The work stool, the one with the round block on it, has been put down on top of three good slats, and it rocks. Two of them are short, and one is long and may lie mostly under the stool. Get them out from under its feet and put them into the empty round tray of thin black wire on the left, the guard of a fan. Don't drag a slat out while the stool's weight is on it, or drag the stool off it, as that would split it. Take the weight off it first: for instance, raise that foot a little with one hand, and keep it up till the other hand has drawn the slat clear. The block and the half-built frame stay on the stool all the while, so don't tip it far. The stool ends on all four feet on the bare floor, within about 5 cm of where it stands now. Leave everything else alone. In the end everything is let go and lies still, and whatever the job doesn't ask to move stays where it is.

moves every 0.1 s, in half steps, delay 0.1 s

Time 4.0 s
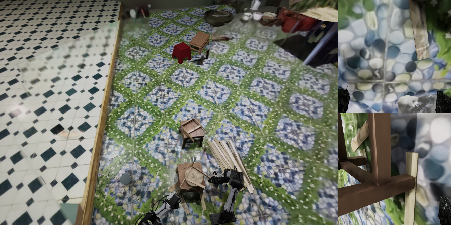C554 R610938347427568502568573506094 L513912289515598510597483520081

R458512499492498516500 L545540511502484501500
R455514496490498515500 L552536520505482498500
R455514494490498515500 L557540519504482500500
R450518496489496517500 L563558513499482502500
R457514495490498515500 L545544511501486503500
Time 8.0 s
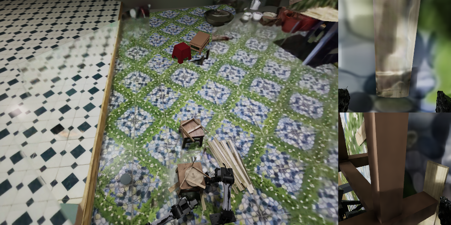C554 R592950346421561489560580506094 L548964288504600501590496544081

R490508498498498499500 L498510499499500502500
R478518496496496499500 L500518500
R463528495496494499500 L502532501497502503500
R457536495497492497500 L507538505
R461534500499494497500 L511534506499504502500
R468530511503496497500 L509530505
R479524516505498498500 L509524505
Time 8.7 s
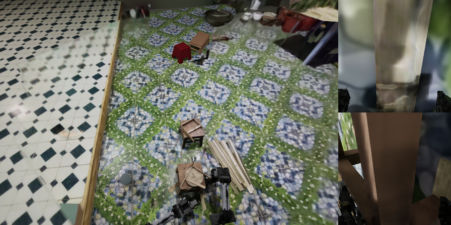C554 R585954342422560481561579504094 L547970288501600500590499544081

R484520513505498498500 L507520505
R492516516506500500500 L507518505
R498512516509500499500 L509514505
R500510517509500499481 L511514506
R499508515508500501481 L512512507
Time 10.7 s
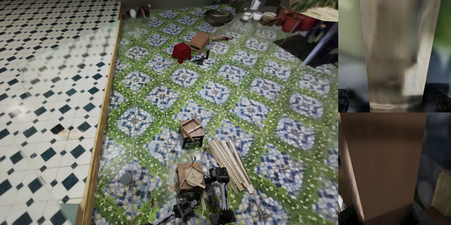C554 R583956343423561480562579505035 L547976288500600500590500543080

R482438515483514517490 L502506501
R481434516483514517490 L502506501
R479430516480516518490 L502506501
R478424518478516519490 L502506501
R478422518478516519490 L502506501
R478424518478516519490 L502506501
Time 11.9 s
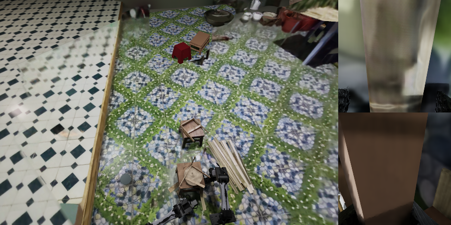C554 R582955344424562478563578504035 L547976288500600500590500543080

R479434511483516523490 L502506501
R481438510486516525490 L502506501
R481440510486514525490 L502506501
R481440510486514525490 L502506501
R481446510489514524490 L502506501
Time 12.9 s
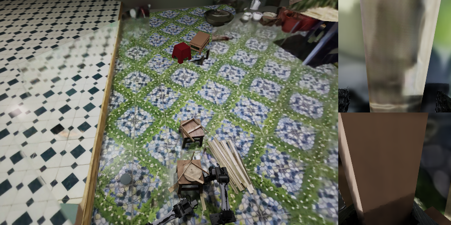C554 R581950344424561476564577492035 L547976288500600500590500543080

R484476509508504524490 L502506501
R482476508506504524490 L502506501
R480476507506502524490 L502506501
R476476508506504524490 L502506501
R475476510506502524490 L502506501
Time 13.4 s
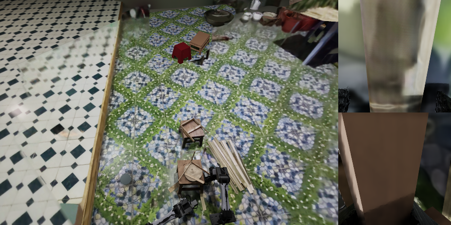C554 R582950344424561477564577491035 L547976288500600500590500543080

R473476509506502524490 L502506501
R473476509506504524490 L502506501
R473476509506504524490 L502502501500500500480
R473476509506504524490 L502496501498500499480
R473476509504504523490 L500496500498500499460
R473476509504504523490 L498496499498500499460
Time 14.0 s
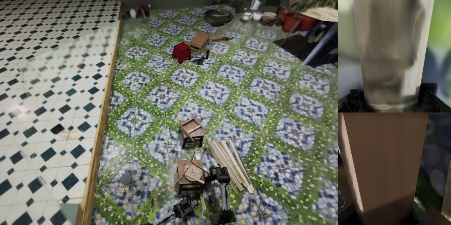C554 R583950344424561477564577492035 L548976289500600500590500543054

R473476509504504523490 L499496497498500499460
R472476507504504523490 L498498499498500499460
R472476507502504522490 L498496499498500499460
R472476507502504522490 L498496499498500499460
R472476507502506522490 L500488496494500498490
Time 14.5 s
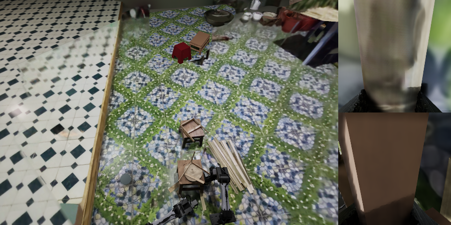C554 R583950345424561477563577493035 L548976289500600500590500543044

R474474507502506522490 L500480496491500496490
R474474507500506523490 L488476481491500496490
R474474507500508523490 L475472469489500496490
R474474507500508523490 L458472452489498496490
R474474507498508523490 L453470442491498495490
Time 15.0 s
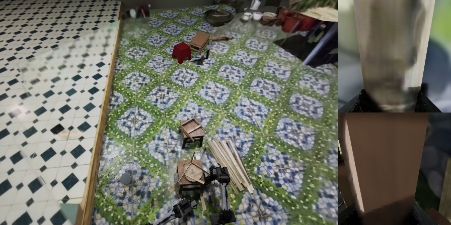C554 R583950345424561477564577494035 L545976286500600499591500542045

R474472507498508523490 L474472456494498493490
R474474507498508523490 L480470456496496492490
R474472507498508523490 L487468455500496489490
R474472507498508523490 L491466460500494489490
R474472507498508523490 L489436472505496491490
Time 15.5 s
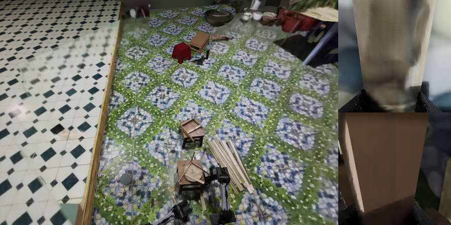C554 R583950345424561477564577495035 L531975275497600495592504540045

R474472507500508523490 L499406491511496489490
R474472507500508523490 L495398519513502488490
R474472507500508523490 L482412542513508488490
R476472508498508523490 L464436557512514492490
R476472508498508523490 L470454551508512495490
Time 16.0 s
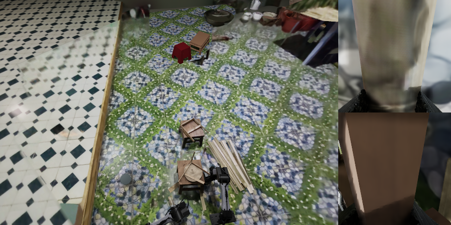C554 R583950345424561477564577495035 L523964272499600496593503537045

R476472508500508523490 L465458553508516496490
R476472508500508523490 L463458554508522495490
R476472508500508523490 L453454563508524495490
R476472508498508523490 L462458556508520495490
R476472508500508523490 L462462556508520495490
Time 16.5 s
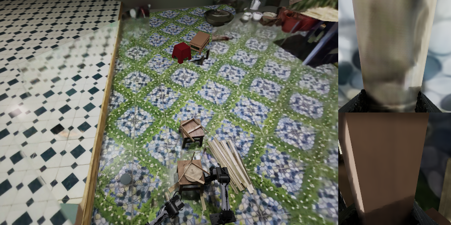C554 R583950345424561477564577495035 L511959280499600496595503531045

R475472510500508523490 L457462557508524495490
R476472508500508523490 L450458565509524493490
R476472508500508523490 L461460558508518495490
R475472510500508523490 L460462555508520495490
R475472510500508523490 L456462556508520496490
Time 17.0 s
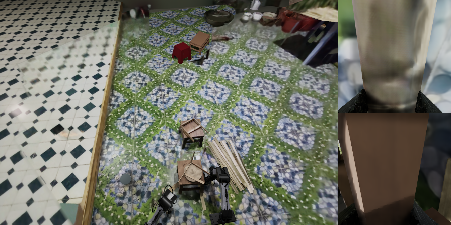C554 R583950345424561477564577495035 L500956288500600496597501523045

R475472510500508523490 L441460559507520498490
R475472510500508523490 L451462550507516498490
R475472510500508523490 L448464542504516501490
R475472510500508523490 L443462543502516501490
R475472510500508523490 L432460551502514501490
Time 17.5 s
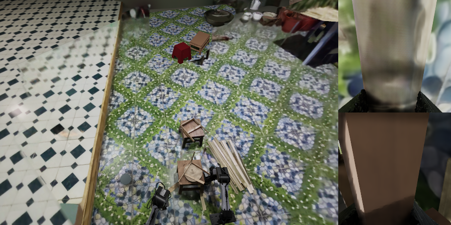C554 R583950345424561477564577495035 L490953296501600498599499516045

R475472510500508523490 L445462550504510501490
R475472510500508523490 L452462555504510500490
R475472510498508523490 L450462558504510500490
R475472510498508523490 L437460564504506500490
R475472510498510523490 L447460557504504500490
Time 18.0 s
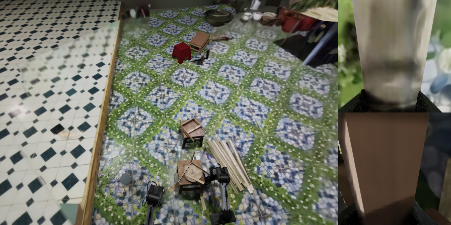C554 R583950345424561477564577495035 L478951303501600497599499513045

R475470510498510523490 L447460555504502500490
R477470511498510523490 L445460554504500501490
R477470511498510523490 L436458563504496500490
R477470511498510523490 L445460554504494500490
R477470511498510523490 L444462552504494501490
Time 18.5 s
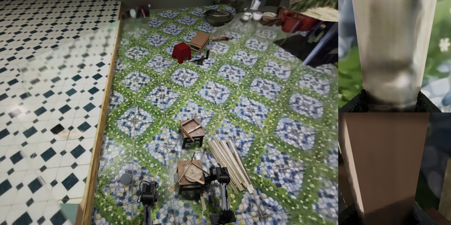C554 R583951344424561477564577495035 L466948313501600499599499516045

R477470511498510523490 L441464548500492500490
R477470511498510523490 L432464556500488500490
R477470511498510523490 L442470547502488501490
R476470512498510523490 L444480537498490499490
R476470512498510523490 L445488526494490500490
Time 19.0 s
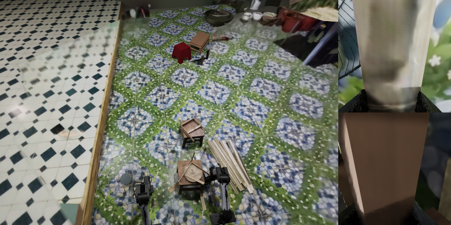C554 R583951344424561477564577495035 L453944325501600503597498524045

R476470512498510523490 L435492537492488499490
R477470511498510523490 L444490530496490500490
R476470512498510523490 L441492531496490499490
R476470512498510523490 L443494528494490498490
R476470512498510523490 L434500539493490497490
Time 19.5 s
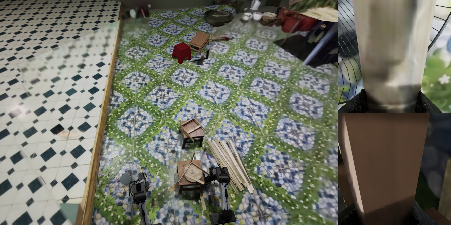C554 R583951344424561477564577495035 L442944333501600502595499531045

R476470512498510523490 L446496531494490498490
R476470512498510523490 L446496529494490498490
R476470512498510523490 L447500527494492498490
R476468512498510523490 L437508538494490498490
R476468512498510523490 L446502529494492498490
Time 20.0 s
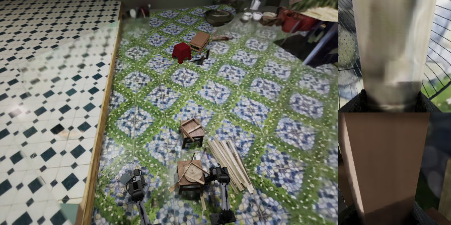C554 R583951344424561477564577495035 L430946342500600502593499537045

R476470512498510523490 L447508527494492498490
R476468512498510523490 L450514526493494497490
R476468512498510523490 L442522536494492498490
R476468512498510523490 L454514521495494496490
R476468512498510523490 L467530507495494496490
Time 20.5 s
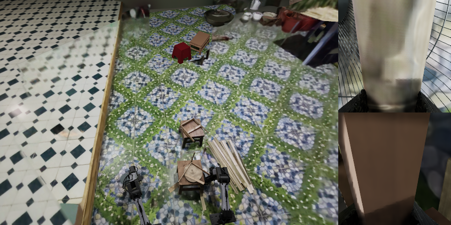C554 R583951344424561477564577495035 L419952351500600502591499541045

R476470512498510523490 L480546501493496495490
R476468512498510523490 L485562507495498496490
R476468512498510523490 L488554504
R476468512498510523490 L490540498
R476468512498510523490 L490524503
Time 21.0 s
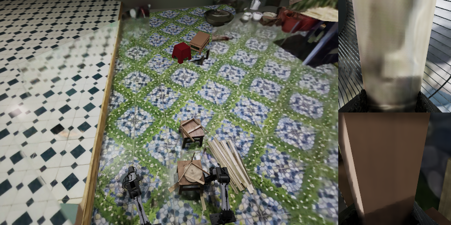C554 R583951344424561477564577495035 L415964352501600499591499542045

R476468512498510523490 L489518507
R476468512498510523490 L491516507
R476468512498510523490 L491514507
R476468512498510523490 L490510509
R476468512498510523490 L490506509
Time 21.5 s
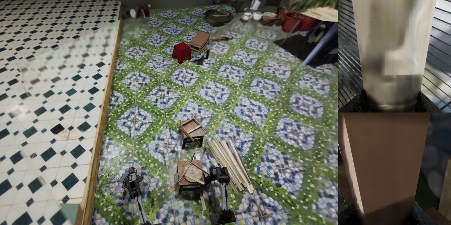C554 R583951344424561477564577495035 L415970351502600498591500542045

R476468512498510523490 L489506511
R478468513498510523490 L489506511
R478468513498510523490 L489504513
R476468512498510523490 L489498513
R476468512498510523490 L489492513
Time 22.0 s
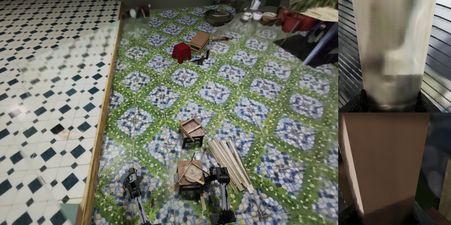C554 R583951344424561477564577495035 L415973351502600497591500542045

R478468513498510523490 L489490513
R478468513498510523490 L489488513
R478468513498510523490 L489488513
R478468513498510523490 L489490513
R478468513498510523490 L494490511
R478468513498510523490 L498494506
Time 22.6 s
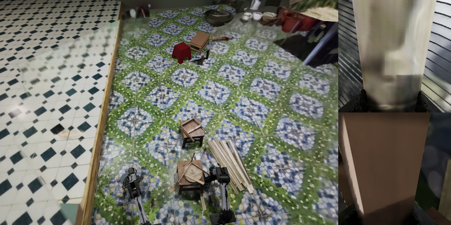C554 R583951344424561477564577495035 L414973352501600499590500543045

R478468513498510523490
R478468513498510523490
R478468513498510523490
R478468513498510523490
R478468513498510523490
R478468513498510523490
R478468513498510523490
R478468513498510523490
R478468513498510523490
R478468513498510523490
R478468513498510523490
R478468513498510523490
R478468513498510523490
R478468513498510523490
R478468513498510523490
R478468513500510523490 L503498499500500500528
R479468511500510523490 L502498501500500500528
R479468511500508523490 L502498501500500500525
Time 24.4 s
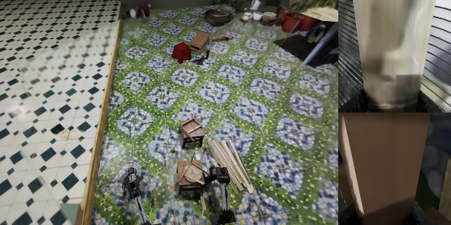C554 R583951344424561477564577495035 L413973352501600499590500543058

R479466509502508524490
R480466507502506524490 L500470500
R480466507502506524490 L501442498
R481466506502504524490 L508414501504504501500
R481466506504504525490 L511388515510508502500
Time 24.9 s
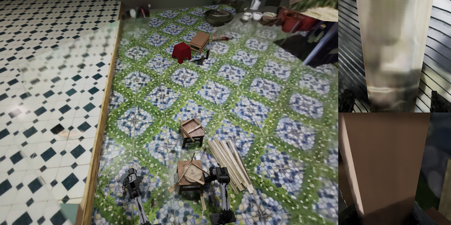C554 R583951344424561477564577496035 L415971349503600496590500543071

R481466506504504525490 L514378526516510504500
R479464505502504524490 L534400528523520502500
R479464505502506524490 L558428522527530502500
R479464505501506526490 L568454517525534501500
R478464502499506525490 L571462522530538500509
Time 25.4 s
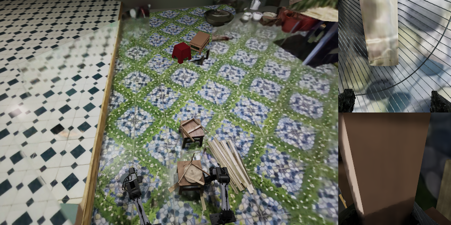C554 R583951344425562477564577498035 L422954345504600499593497536071

R478462502499508525490 L567460532535540503509
R476462502496508526490 L558454534535536503505
R476460502495510526490 L559452541538536501500
R474460501494510528490 L567454544540538500500
R474458501492512527490 L563460537536536501500
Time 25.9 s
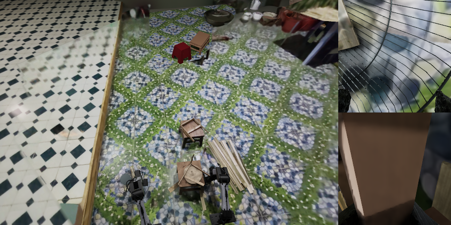C554 R584952345426563477565576502035 L437950342507599507598492515079

R472458500491512529490 L571464533536538501500
R472458500491514529490 L575466534537538499500
R472458500489514528490 L568468534535536498500
R471458502489514528490 L572470536535536498500
R471456502489514528490 L577472535537538497500
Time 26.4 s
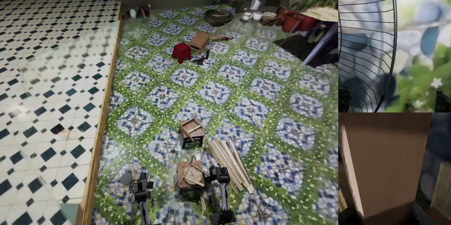C554 R584952345426564477565576503035 L452948339513598516599488493079

R471456502489514528490 L573474532535536498500
R471456502489514528490 L581478530536538496500
R471454502488512527490 L583478535536538494500
R471454502488512527490 L579478534536536494500
R471454502488512527490 L584480533536536494500
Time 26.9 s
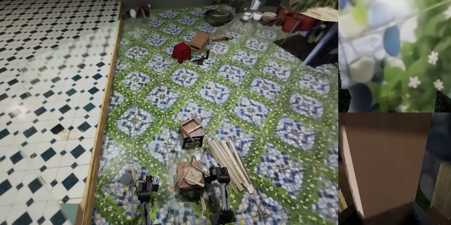C554 R584952344426564478565576504035 L468949336520596522595487470079

R471454502488512527490 L586482532539536493500
R471454502488512527490 L582482531537534493500
R471454502488512527490 L588486529538536491500
R471454502488512527490 L591490526538536491500
R471454502488512527490 L587496520536534490500
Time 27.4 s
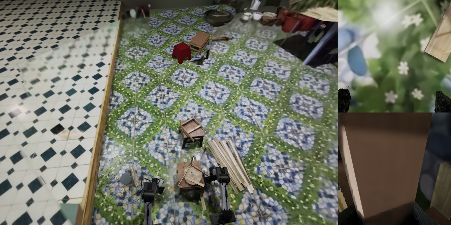C554 R584952344426564478565576504035 L483948335528591529586489450079

R471454502488512527490 L590504510531534490500
R471454502488512527490 L590514504531536490500
R471454502488512527490 L583516501529534490500
R471456502488512527490 L586518498529534490500
R472456500489512528490 L585518502529532490500
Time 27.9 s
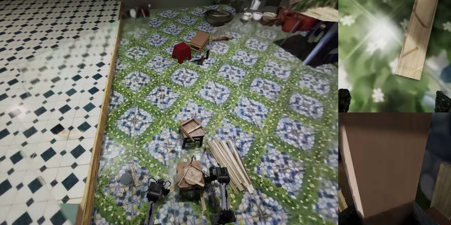C554 R584952344426564477565576503035 L499950334539586534573494432079

R472456500489512528490 L582518503528532489500
R472458500489512528490 L561510508525524490500
R470458500489512528490 L538516518520516493500
R470458500489512528490 L524520528517510494500
R470458500489512528490 L519526529513508494500
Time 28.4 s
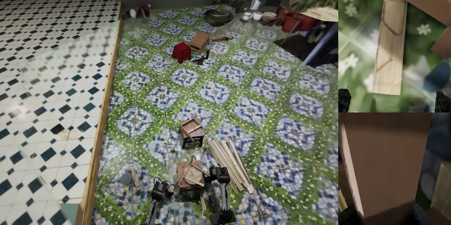C554 R584952345426564477565576503035 L509955331546582534563497422079

R472458500489512528490 L516526521510506495500
R470458500489512528490 L515522516510506495500
R470458500491510529490 L515520516510506495500
R470460500492510527490 L515518516510506495500
R472460500492510527490 L515516516510506495500
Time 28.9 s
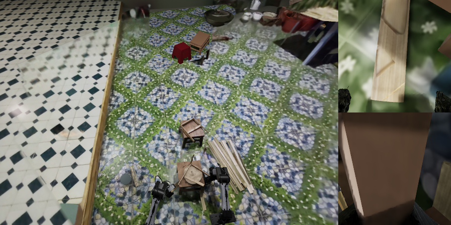C554 R584952344426563477564576502035 L509960332546583533562497422079

R472460500492510527490 L516516515510506495500
R474460501494510528490 L514514514510506495500
R472460500494510528490 L515510512510506495500
R472460500494510528490 L514504514510506495500
R472460500494508528490 L516500515511506493500
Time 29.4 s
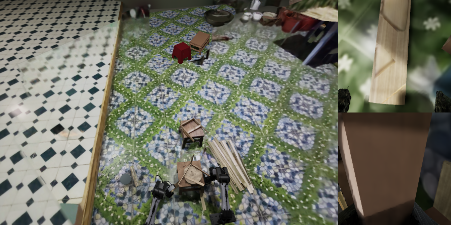C554 R584952344426563477564576501035 L509963332545583532562497421079

R472462500494510528490 L516500515511506493500
R472460500494510528490 L514500514510506495500
R472462500494510528490 L513500511510504495500
R472462500494510528490 L510498508508504496500
R472462500494508528490 L506496507505502498500
